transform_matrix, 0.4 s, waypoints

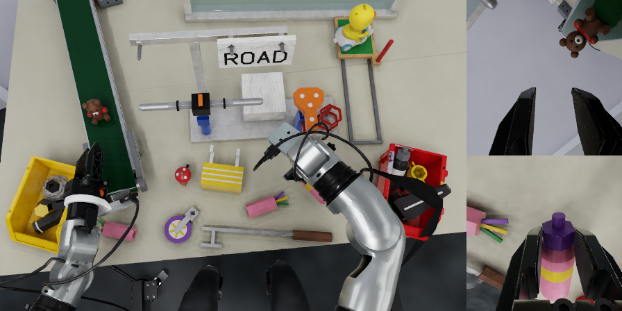R 327 -130 53, 11 1 -99, 67 -74 6, 25. L 345 266 160, 99 2 -16, -13 71 -70, 28. Camera 138 14 821, 28 0 -96, -2 -100 0
right matrix: 0.736 0.667 0.110 0.327 0.670 -0.742 0.014 -0.130 0.092 0.063 -0.994 0.053; gripper: 0.025
left matrix: -0.101 -0.129 0.986 0.345 -0.708 0.706 0.020 0.266 -0.699 -0.696 -0.163 0.160; gripper: 0.028

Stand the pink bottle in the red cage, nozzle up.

right matrix: 0.725 0.636 0.266 0.342 0.545 -0.765 0.343 -0.112 0.421 -0.103 -0.901 0.101; gripper: 0.018
left matrix: -0.100 -0.129 0.987 0.345 -0.709 0.705 0.020 0.267 -0.698 -0.697 -0.162 0.160
